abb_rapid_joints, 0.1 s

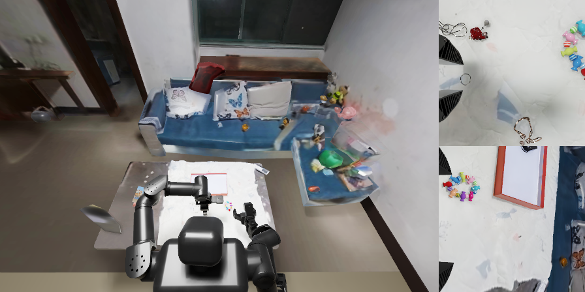R joints 23 -15 -14 -159 -40 80 -14, 361 -224 123, 77 14 -62, 17 -99 -1, 94. L joints -96 16 -105 -101 87 76 -1, 367 25 52, 1 0 -100, -100 -8 -1, 31. Camera -102 -52 1259, 67 -2 -74, -1 -100 2
T_ROB_R: MoveAbsJ [23.0,-15.0,-13.5,-159.5,-39.7,79.7,-13.7], vmax, fine, tool0;
T_ROB_R: g_MoveTo 94.4;
T_ROB_L: MoveAbsJ [-95.9,16.3,-105.1,-101.3,86.7,76.1,-0.5], vmax, fine, tool0;
T_ROB_L: g_MoveTo 31.0;

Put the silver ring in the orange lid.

T_ROB_L: MoveAbsJ [-96.3,15.4,-108.7,-100.3,88.5,72.7,1.0], vmax, fine, tool0;
T_ROB_L: g_MoveTo 33.3;
